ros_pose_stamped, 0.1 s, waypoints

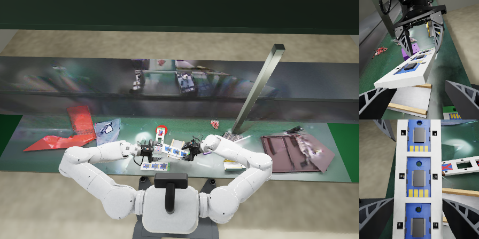R 360 -41 145, -4 77 -63, 99 -4 -12, 62. L 354 94 186, 16 -85 -50, -97 -5 -23, 76. Camera -96 -41 1377, 51 2 -86, 3 -100 -1
right_pose: {position: {x: 0.3596, y: -0.0407, z: 0.1449}, orientation: {x: -0.669, y: -0.606, z: -0.271, w: 0.333}}
right_gripper: {position: 0.0619}
left_pose: {position: {x: 0.3537, y: 0.0937, z: 0.1863}, orientation: {x: 0.589, y: -0.637, z: 0.423, w: 0.262}}
left_gripper: {position: 0.0762}

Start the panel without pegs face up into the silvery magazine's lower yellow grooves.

right_pose: {position: {x: 0.3588, y: -0.0488, z: 0.1455}, orientation: {x: -0.646, y: -0.644, z: -0.288, w: 0.291}}
right_gripper: {position: 0.0478}
left_pose: {position: {x: 0.3592, y: 0.0706, z: 0.1846}, orientation: {x: 0.608, y: -0.609, z: 0.365, w: 0.355}}
left_gripper: {position: 0.0765}
